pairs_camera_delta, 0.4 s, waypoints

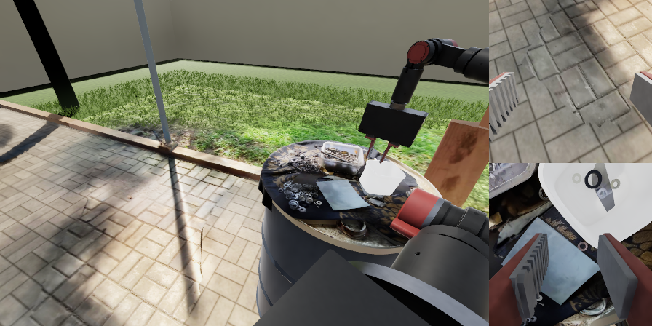R 414 -21 668, -1 83 56, 71 40 -58, 31. L -633 708 565, -50 24 83, 77 -32 55, 70. Base. Head -40 33. Camera 483, 1 -83 -56

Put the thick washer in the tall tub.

R: position x=-63 y=+30 z=+17 rotation rx=+5.6 ry=-14.6 rz=-15.1 grip=-1 | L: position x=+0 y=+0 z=+0 rotation rx=+0.0 ry=-0.1 rz=+0.0 | base forward=+0 left=+0 turn_left=+0.0 | head pan=+0.1 tilt=-0.1
